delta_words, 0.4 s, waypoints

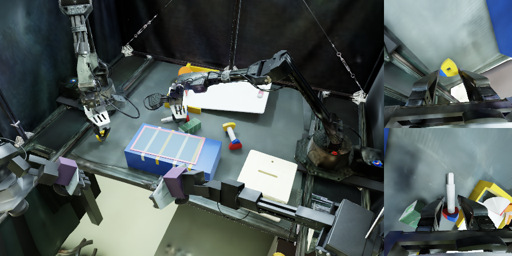R -68 781 897, -16 96 23, -19 -26 95, 35. L -347 753 766, 0 100 -1, 58 -1 -82, 48. Camera 800, 0 68 73, 100 0 0

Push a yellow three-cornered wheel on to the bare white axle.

R right 1 down 1 tipaway 0 close 5 L tipaway 0 close 44
